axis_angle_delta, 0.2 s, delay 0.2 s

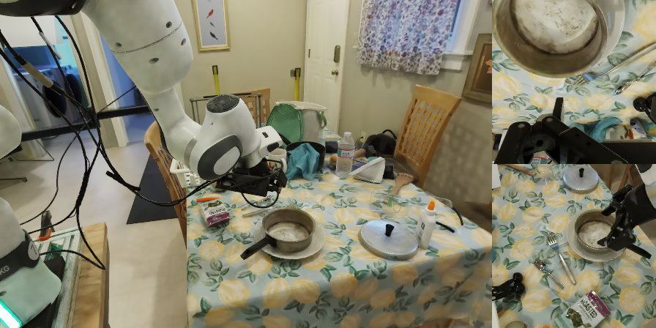R 600 87 169, 41 29 -87, -64 76 -5, 88. Camera 293 -526 591, 34 83 -44, 91 -40 -6

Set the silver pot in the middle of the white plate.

done
